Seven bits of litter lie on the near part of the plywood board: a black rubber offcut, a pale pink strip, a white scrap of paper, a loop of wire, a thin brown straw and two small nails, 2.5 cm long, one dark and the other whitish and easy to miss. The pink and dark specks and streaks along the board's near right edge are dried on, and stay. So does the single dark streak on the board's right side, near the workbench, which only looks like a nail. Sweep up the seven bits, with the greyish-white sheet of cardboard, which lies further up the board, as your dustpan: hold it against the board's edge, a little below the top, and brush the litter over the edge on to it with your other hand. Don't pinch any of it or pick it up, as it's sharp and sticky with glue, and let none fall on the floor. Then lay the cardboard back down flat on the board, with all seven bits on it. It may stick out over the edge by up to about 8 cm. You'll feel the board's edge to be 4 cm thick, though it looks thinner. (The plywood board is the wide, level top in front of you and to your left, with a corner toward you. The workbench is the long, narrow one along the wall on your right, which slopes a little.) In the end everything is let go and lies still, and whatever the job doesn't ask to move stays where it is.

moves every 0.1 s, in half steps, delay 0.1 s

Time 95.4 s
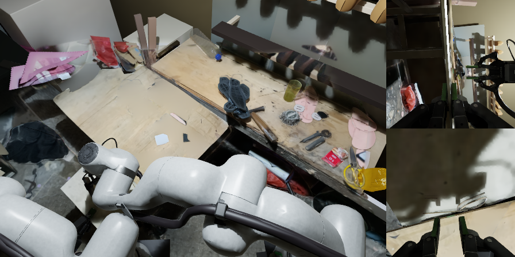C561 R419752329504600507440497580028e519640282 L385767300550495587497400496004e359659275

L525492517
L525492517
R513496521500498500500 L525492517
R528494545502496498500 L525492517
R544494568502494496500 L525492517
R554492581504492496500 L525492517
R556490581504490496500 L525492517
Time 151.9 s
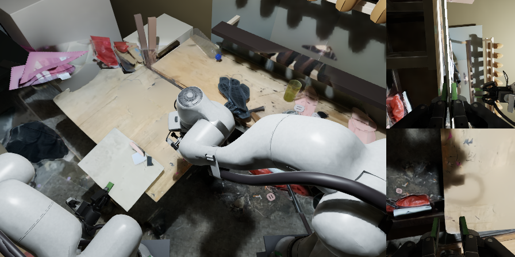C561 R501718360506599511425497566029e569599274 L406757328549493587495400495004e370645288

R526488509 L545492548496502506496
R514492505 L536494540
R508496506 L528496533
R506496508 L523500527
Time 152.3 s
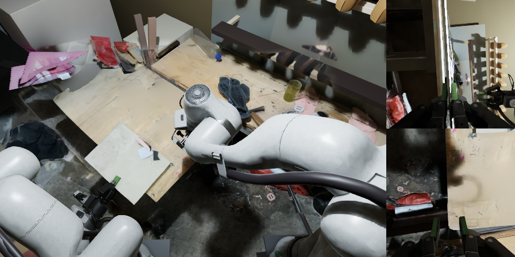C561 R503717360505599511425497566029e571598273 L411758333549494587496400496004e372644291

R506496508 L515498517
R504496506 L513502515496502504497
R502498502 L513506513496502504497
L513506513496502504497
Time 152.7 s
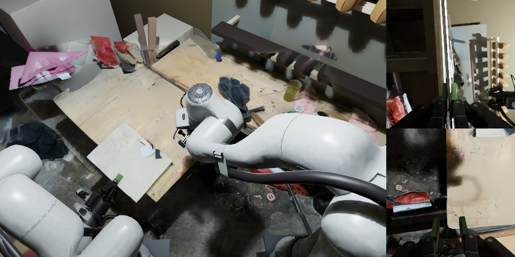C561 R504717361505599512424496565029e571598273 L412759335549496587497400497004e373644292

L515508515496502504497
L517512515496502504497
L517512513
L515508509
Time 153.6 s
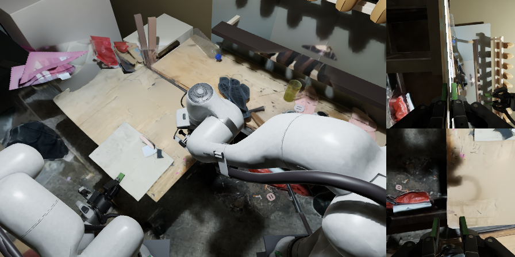C561 R504717361505599512424496565029e571598273 L413760337549498587498400498004e373644293

L508502504
L506500502
hold
hold
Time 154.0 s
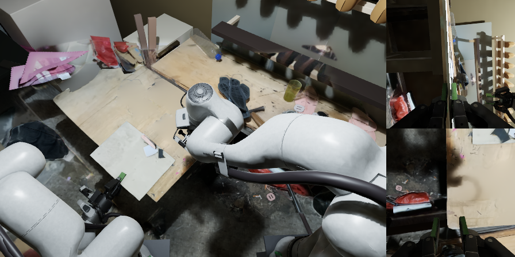C561 R504717361504599512424496565029e571598273 L414761337550498587499400499004e374644294

hold
hold
L498500498498498500522
L498500498498498500522
L498498498500498500521
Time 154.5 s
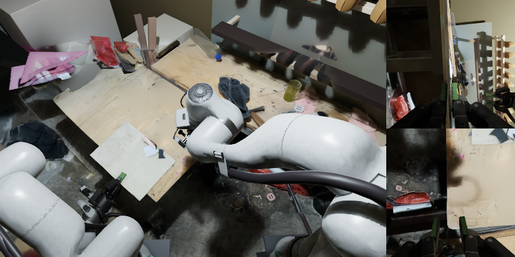C561 R504717361504599512424496565029e571598273 L414761337550498587499400499015e374644294

L496498500500500500511
L496498500
L496498500
L496498500
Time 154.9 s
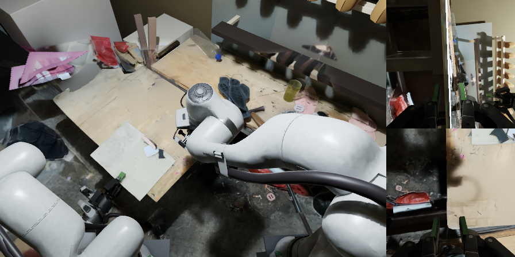C561 R504717361504599512424496565029e571598273 L414761337549498587499400499027e374644294

L496498500
L496498500
L496498500
L496500500
hold
L481500479500500500508
L464500460500500500508
L447500441500500500506
L438496427
L455492446
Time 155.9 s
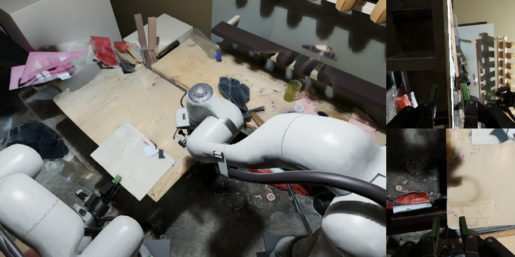C561 R504717361504599512424496565029e571598273 L408762331549501587501400501034e372643291

L459470450504502494500
L463448454504504494500
L472424461504504492500
L476402471504504494500
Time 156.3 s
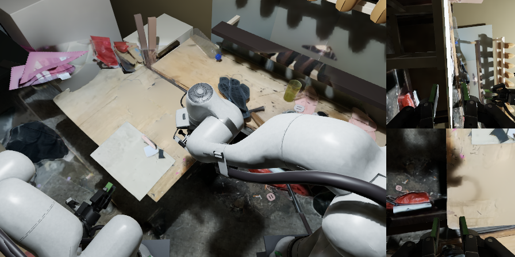C561 R504717361504599512424496565029e571598273 L401757323548501587502400500034e371640286

L489418483502502494500
L502438492502502494500
L508462496502502494500
L512478495500504492500
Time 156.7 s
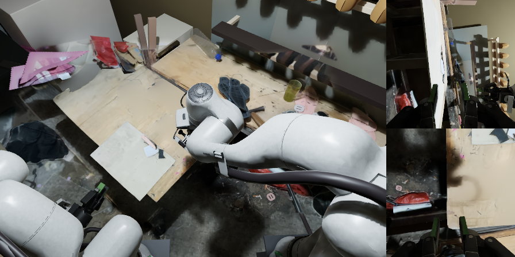C561 R504717361504599512424496565029e571598273 L399750322548500588502400499034e373634283

L512488495500504492500
L510490495500504494500
L508490496
L504490498
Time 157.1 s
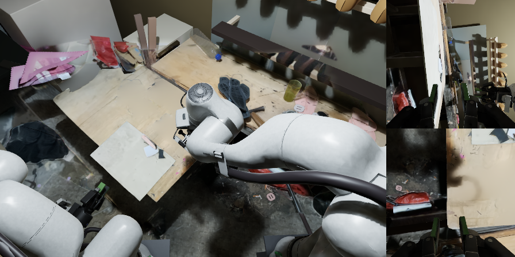C561 R504717361504599512424496565029e571598273 L400749321549500587500400500034e374633283

L502492500
L500494500
hold
hold
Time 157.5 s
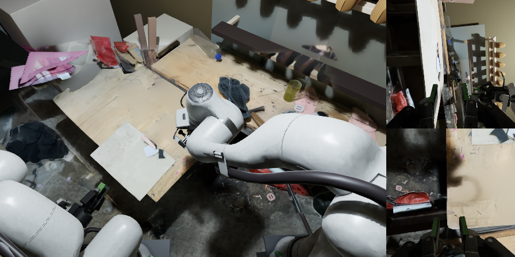C561 R504717361504599512424496565029e571598273 L400748321549499587499400499034e374633283

hold
hold
hold
hold
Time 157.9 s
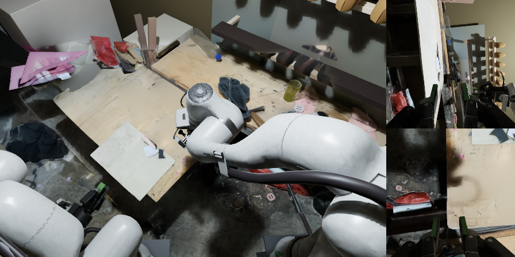C561 R504717361504599512424496565029e571598273 L400748321549499587499400499034e374632283

hold
hold
hold
hold
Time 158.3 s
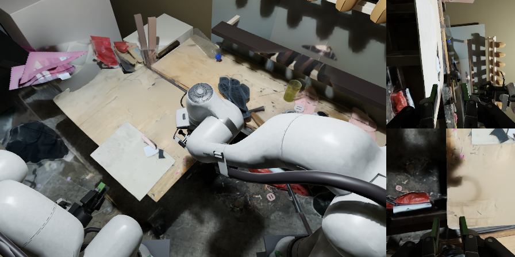C561 R504717361505599512424496565029e571598273 L400748321550499587499400499034e374632283

hold
hold
hold
hold
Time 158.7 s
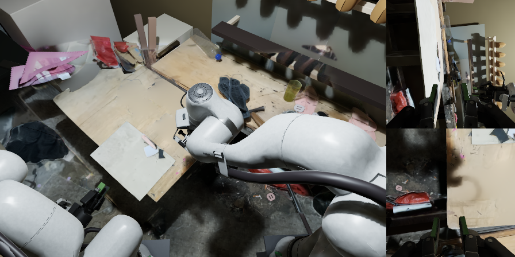C561 R504717361505599512424496565029e571598273 L400748321550499587499400499034e374632283

done
